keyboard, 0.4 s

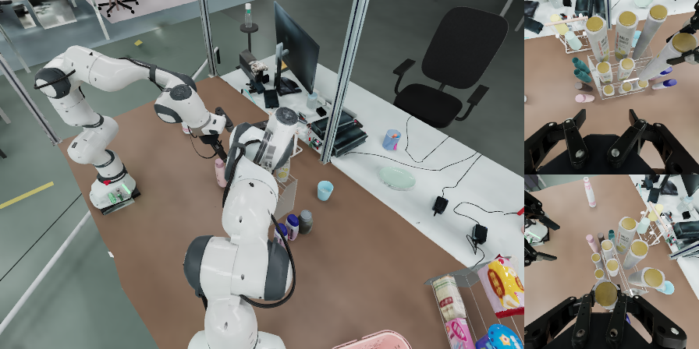R 13 868 820, -17 91 37, 91 0 41, 43. L -163 884 877, 27 95 15, 49 0 -87, 88. Camera 1262, 0 76 65, 100 0 0

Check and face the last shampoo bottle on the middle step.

R> d15 w12 e11 l1 x40 L> d13 r25 w46 k3 j5
